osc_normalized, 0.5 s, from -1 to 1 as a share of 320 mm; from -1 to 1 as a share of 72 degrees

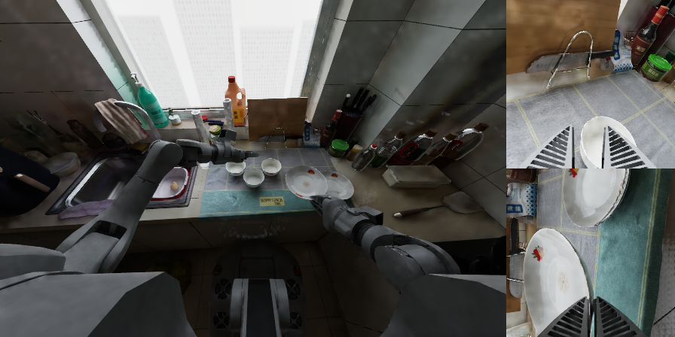R 330 -212 130, 73 11 -67, -67 -10 -74, 6. L 573 21 142, 53 -65 -54, -56 -75 35, 31. Base. Head 0 49. Camera 50 25 650, 64 0 -76, 1 -100 0

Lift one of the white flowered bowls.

[0.000, 0.000, 0.000, 0.000, 0.000, 0.000, 1.00, -0.008, -0.064, -0.124, 0.140, 0.044, -0.046, 0.46, 0.000, 0.000, 0.000, 0.000, 0.000]
